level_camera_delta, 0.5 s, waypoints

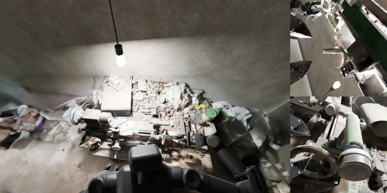R 167 963 350, -78 56 28, 62 75 25, 46. L -241 1004 150, 49 -45 75, -74 -66 9, 51. Camera 1161, -1 78 62, 100 1 0

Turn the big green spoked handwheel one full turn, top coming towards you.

R489508501500499500499 L499500501500500500499
